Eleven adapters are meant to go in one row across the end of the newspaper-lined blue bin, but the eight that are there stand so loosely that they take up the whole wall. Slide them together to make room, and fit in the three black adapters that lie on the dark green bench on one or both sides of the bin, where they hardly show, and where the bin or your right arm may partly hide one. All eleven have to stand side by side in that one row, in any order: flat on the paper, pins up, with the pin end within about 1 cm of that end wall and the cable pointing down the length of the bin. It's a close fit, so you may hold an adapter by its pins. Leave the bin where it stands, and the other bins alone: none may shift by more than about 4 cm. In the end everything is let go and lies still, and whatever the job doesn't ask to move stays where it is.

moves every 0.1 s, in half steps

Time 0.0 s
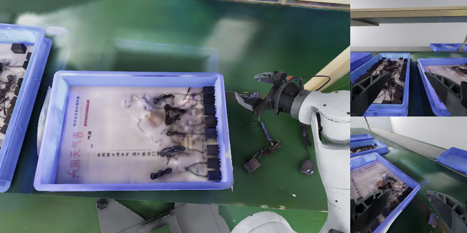C570 R558654334445558560572498569080e605648225 L369652262500525597600502499079e431675169

R497508495496494497500
R494516491493488493500
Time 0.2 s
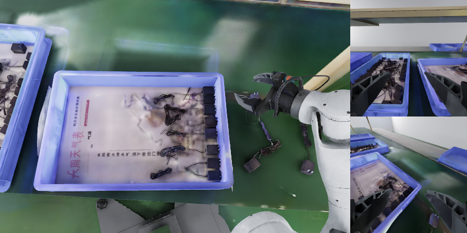C570 R558654333444559558571498570080e606647225 L369652262500525597600502499079e431675169

R488540477485472481477
R480558462478458474477
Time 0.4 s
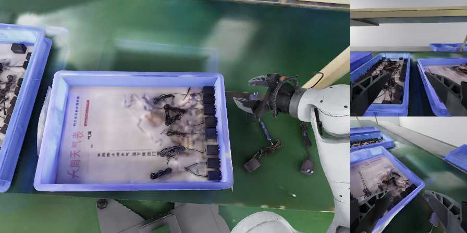C570 R556659330442566547561497579065e609640228 L369652262500525597600502499079e431675169

R472564444474450463467e538402546
R465564433473446457479e530402558
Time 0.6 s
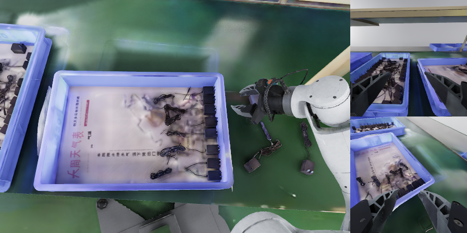C570 R553665324445578530546498589045e613631232 L369652262500525597600502499079e431675169

R459562421477446449470
R454562416481446448479
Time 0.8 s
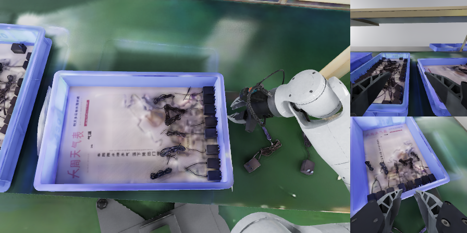C570 R549671317456588515528498596026e614623239 L369652262500525597600502499079e431675169

R453560422487450451474
R460564430490454455484
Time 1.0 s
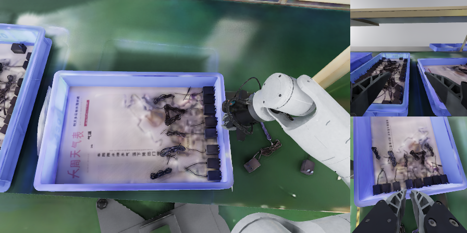C570 R544677310470595505511498599007e613618246 L369652262500525597600502499079e431675169

R471548448493468470488
R482532464495480481500
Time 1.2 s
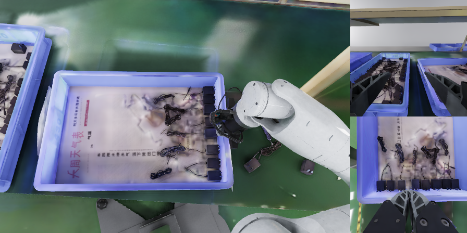C570 R542681305478598501501500600000e612615251 L369652262500525597600502499079e431675169

R495514485499492492500
R497506493
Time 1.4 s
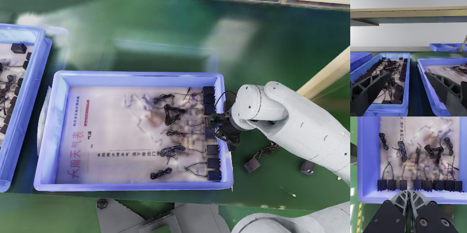C570 R541682304481598500499500600000e612614252 L369652262500525597600502499079e431675169

hold
hold
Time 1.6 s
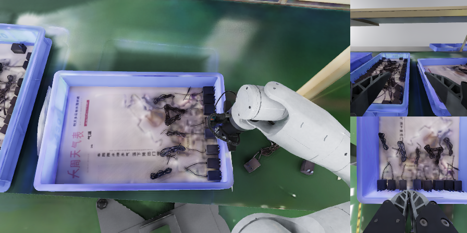C570 R541682304481598500499500600000e612614253 L369652262500525597600502499079e431675169

hold
R500514500499498496500
R500524502499498492500
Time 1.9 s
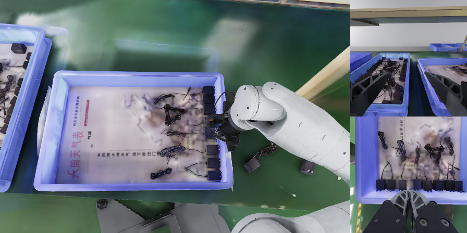C570 R541684304482598500498499600000e611613254 L369652262500525597600502499079e431675169

R502550502499500484500
R501572504498500475500
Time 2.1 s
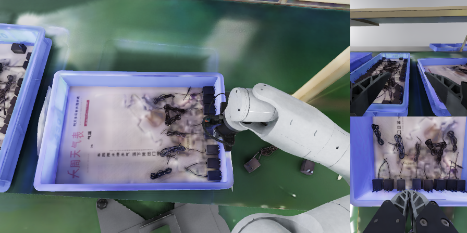C570 R541687305486599501499499600000e610612257 L369652262500525597600502499079e431675169

R504584501497498473500
R504586501499498473500
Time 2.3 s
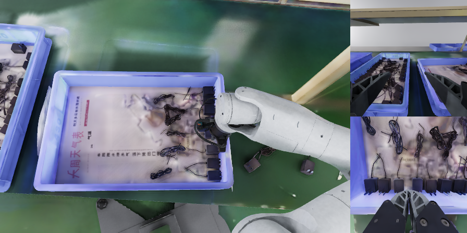C570 R541698306497600501499499600000e606609266 L369652262500525597600502499079e431675169

R507576497498500479500
R507566493497498483500
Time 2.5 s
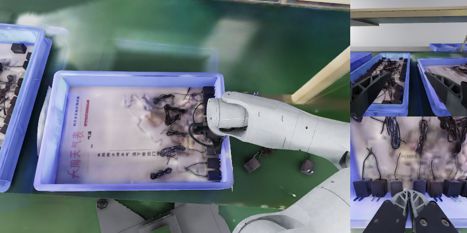C570 R541705306504600501499499600000e601608272 L369652262500525597600502499079e431675169

R509550496498498487500e466486541
R505536495497498491500e470482533
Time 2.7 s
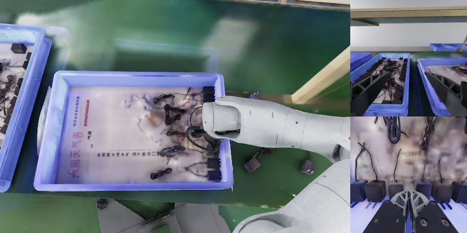C570 R542710305508600500498500600000e599607276 L369652262500525597600502499079e431675169

R504516503501500496514
R502506502500500498507
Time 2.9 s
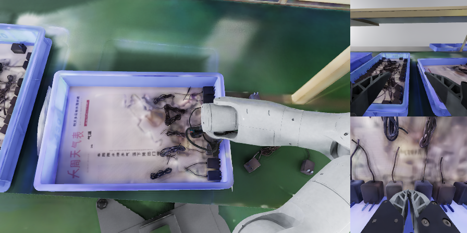C570 R542711306509600500498500600005e597606277 L369652262500525597600502499079e431675169

R500502498500500500530
R500502498500500500525e490480508
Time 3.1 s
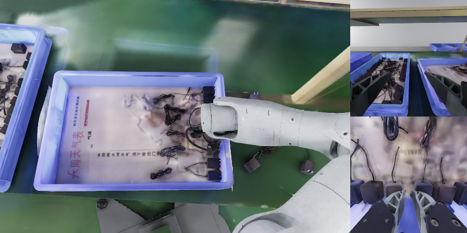C570 R542711305509600500499500600023e597605278 L369652262500525597600502499079e431675169

R501502496500500500540e488476510
R502496500500498498532
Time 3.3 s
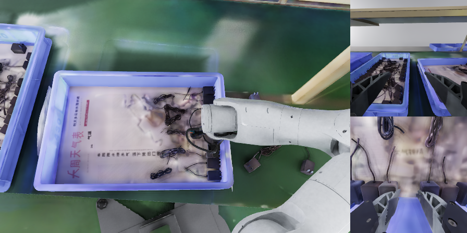C570 R542711305509600500498500600048e596603278 L369652262500525597600502499079e431675169

R500496498500500500537
R499498496500500500523
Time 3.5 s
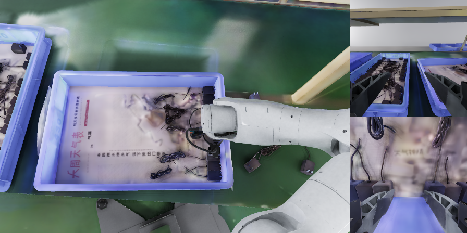C570 R542711305509600500498500600071e596603278 L369652262500525597600502499079e431675169

R501500494500500500512e493486505
R501500494e491482506
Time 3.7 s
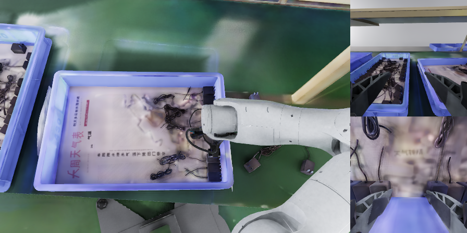C570 R542711304509600500499500600077e595602279 L369652262500525597600502499079e431675169

R501500494
R498498498
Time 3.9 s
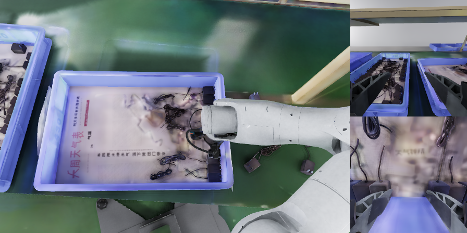C570 R543711304509600500498500600078e595601279 L369652262500525597600502499079e431675169

hold
R500500500
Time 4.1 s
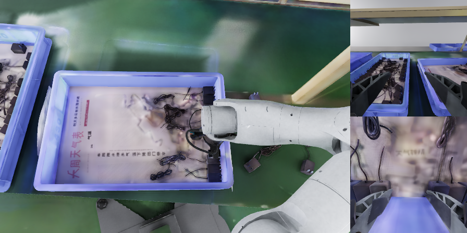C570 R542711304509600500498500600078e595601279 L369652262500525597600502499079e431675169

R500500510e481478513
R501500518e476472518
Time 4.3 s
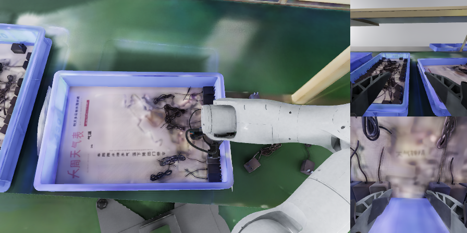C570 R542711304508600499499501600078e594599280 L369652262500525597600502499079e431675169

R503498531
R502498535
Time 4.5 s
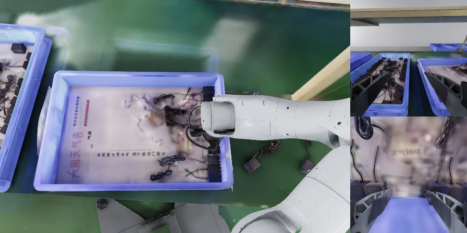C570 R542711307509600499498501600078e591597282 L369652262500525597600502499079e431675169

R500498535
R498498534
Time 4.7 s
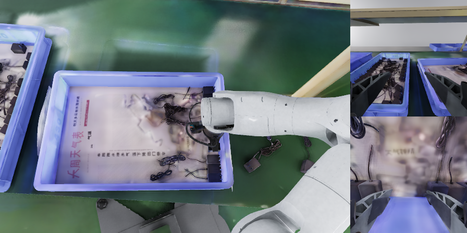C570 R542711310509600499498501600078e589596283 L369652262500525597600502499079e431675169

R499500526e477480514
R499500518e477478512
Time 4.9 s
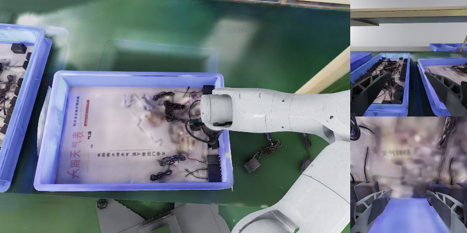C570 R542711312508600499498501600078e588595284 L369652262500525597600502499079e431675169

R502490513
R500482510
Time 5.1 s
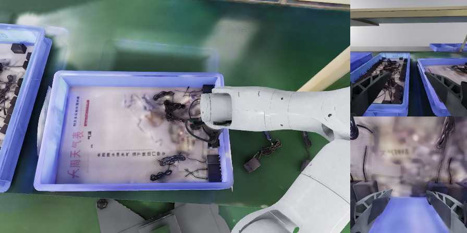C570 R542710312509600499498501600078e587593284 L369652262500525597600502499079e431675169

R495458505502494498494
R493436503503488496494
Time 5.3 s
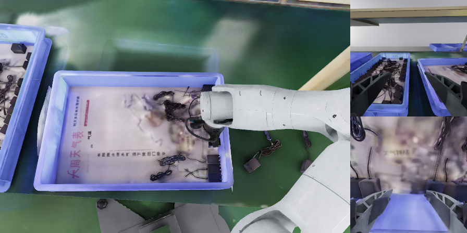C570 R542706312510600499496501600075e587590283 L369652262500525597600502499079e431675169

R493410507503472492492e477420482
R496396509504458489495e466402475
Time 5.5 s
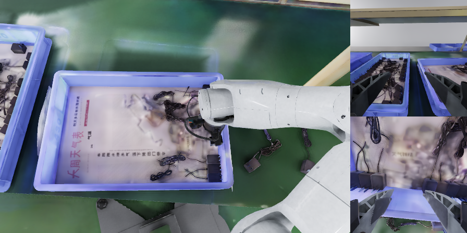C570 R541700312511599500489502599071e586585282 L369652262500525597600502499079e431675169

R519408528507444485494
R536428537506436487500
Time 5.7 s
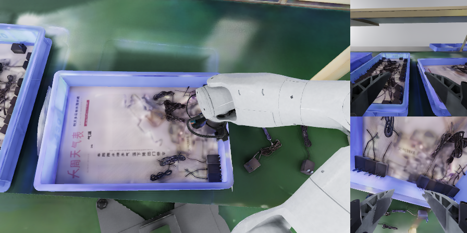C570 R543689315516598506462501593067e582574278 L369652262500525597600502499079e431675169

R560462550508438489494
R572484560507440493500
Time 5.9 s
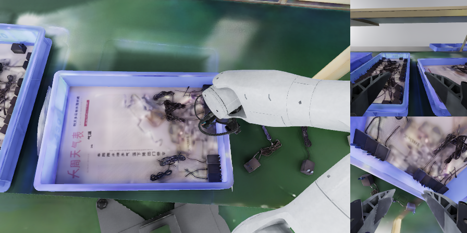C570 R549686320517598512441500581064e583570274 L369652262500525597600502499079e431675169

R582498562505442495495
R584500564507442495500
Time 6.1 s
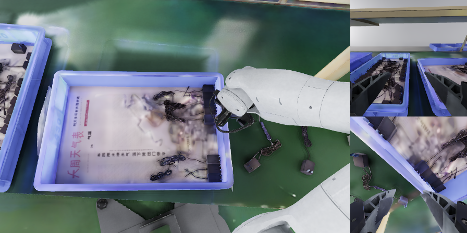C570 R557686327516597518424500565061e585569272 L369652262500525597600502499079e431675169

R584504562507444497495e538510472
R582506562506444499500e539518475
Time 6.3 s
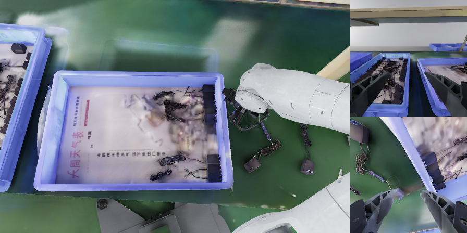C570 R565687333512597523412500547058e588570269 L369652262500525597600502499079e431675169

R580512563502444500494
R583516560498446500500
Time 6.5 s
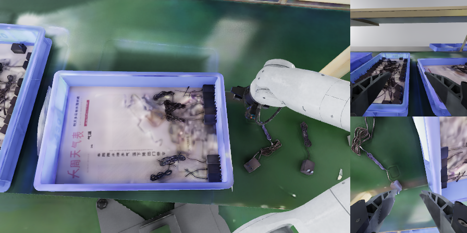C570 R572688339506596526403499526055e591573268 L369652262500525597600502499079e431675169

R579522557494450501495
R572530550490454500500
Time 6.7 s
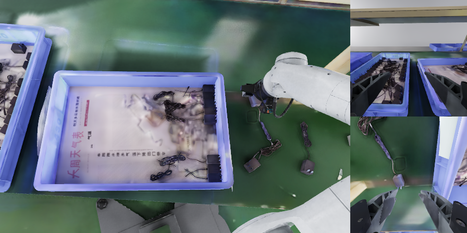C570 R580690344501597523400500507052e593577269 L369652262500525597600502499079e431675169

R561530544490462498500
R552526538492468499500
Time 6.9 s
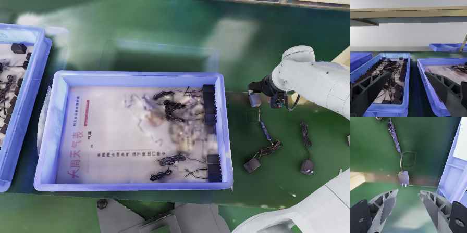C570 R585692349499598520400500493052e594581272 L369652262500525597600502499079e431675169

R536520527494478499500
R525514517496486499500
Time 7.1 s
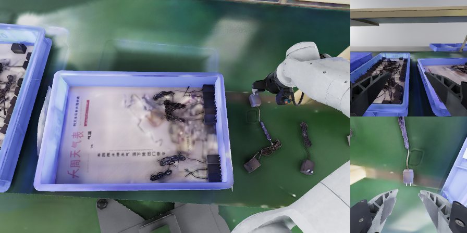C570 R589694351497598518401500485052e593584274 L369652262500525597600502499079e431675169

R509508508498494500500
R504504503
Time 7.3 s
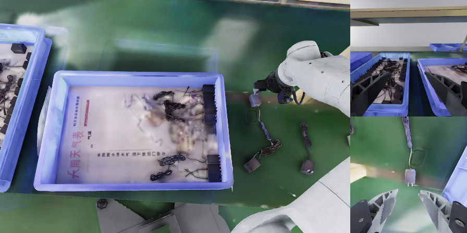C570 R590695352497598518401500484052e593585275 L369652262500525597600502499079e431675169

hold
hold
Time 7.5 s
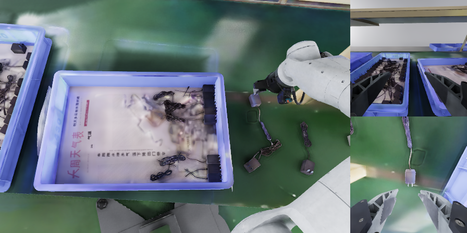C570 R590695352497598518401500484052e593585275 L369652262500525597600502499079e431675169

hold
R498512502500500500491
R498524502500500500491
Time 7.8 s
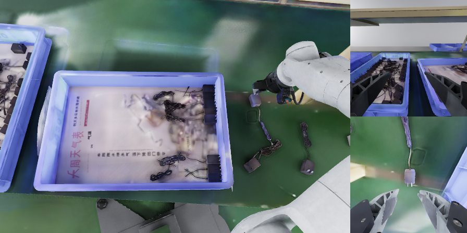C570 R589696352497598518401500484046e592586276 L369652262500525597600502499079e431675169

R495546505500500500483
R495562507500500500488
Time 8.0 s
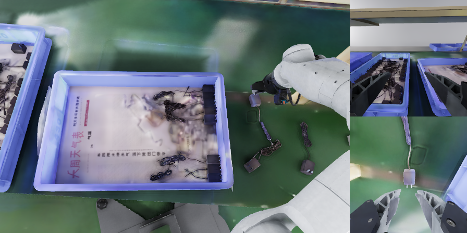C570 R589699353497598518401500484039e592587277 L369652262500525597600502499079e431675169

R497560504498500500493
R500546502
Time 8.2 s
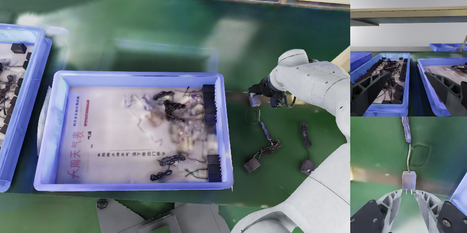C570 R588706353497598518401500484033e590591281 L369652262500525597600502499079e431675169

R499524504
R500510502
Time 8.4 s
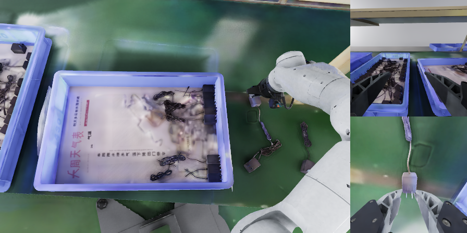C570 R588709353497598517401500484032e589593282 L369652262500525597600502499079e431675169

R500502502500498500476
R498500502500500500476
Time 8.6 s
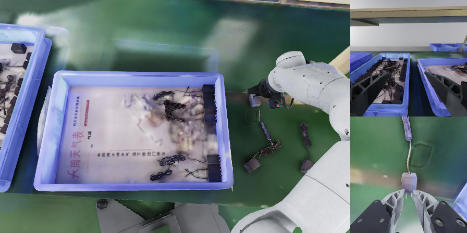C570 R588709353497598517401500484016e589593282 L369652262500525597600502499079e431675169

R500498502500500500487
hold
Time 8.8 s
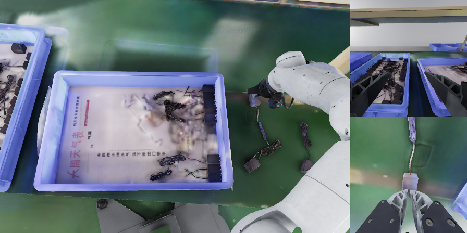C570 R588709353497598517401500484008e589593282 L369652262500525597600502499079e431675169

hold
hold
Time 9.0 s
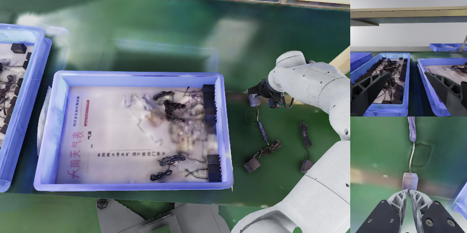C570 R588709353497598517401500484008e589593282 L369652262500525597600502499079e431675169

hold
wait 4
R500500500500500500517
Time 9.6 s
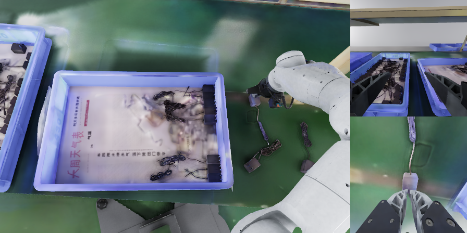C570 R588709353497598517401500484011e589593282 L369652262500525597600502499079e431675169

R500500500500500500517
R500500500500500500511
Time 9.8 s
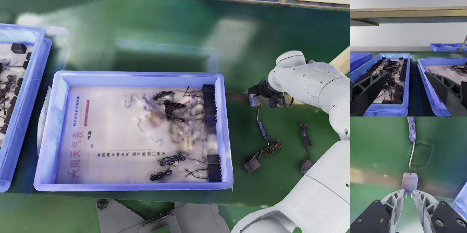C570 R588709353497598517401500484023e589593282 L369652262500525597600502499079e431675169

hold
hold
